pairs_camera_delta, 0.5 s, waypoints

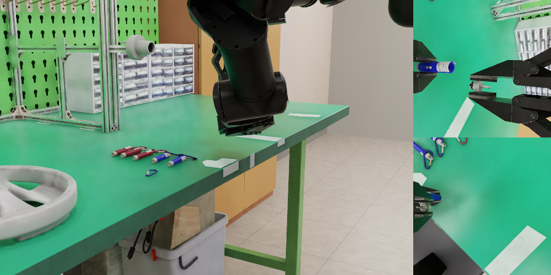R 57 -108 1201, 0 98 19, 98 -3 20, 12. L 43 -23 1193, -30 17 94, 95 -7 32, 13. Camera 297, 0 -98 -22

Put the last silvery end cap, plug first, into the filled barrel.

R: position x=-12 y=+5 z=-15 rotation rx=-0.1 ry=-5.8 rz=-1.3 grip=-12 | L: position x=+0 y=+0 z=+0 rotation rx=+0.0 ry=+0.0 rz=+0.0 grip=-13
